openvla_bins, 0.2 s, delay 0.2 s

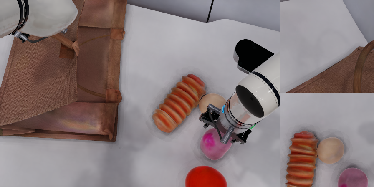R 159 72 913, -2 24 97, 87 49 -11, 53. L -202 -135 870, -25 -4 97, 57 -81 11, 6. Camera 989, 0 -35 -94

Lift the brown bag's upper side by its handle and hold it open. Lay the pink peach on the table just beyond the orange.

131 125 126 135 121 102 255 128 128 128 128 128 128 0
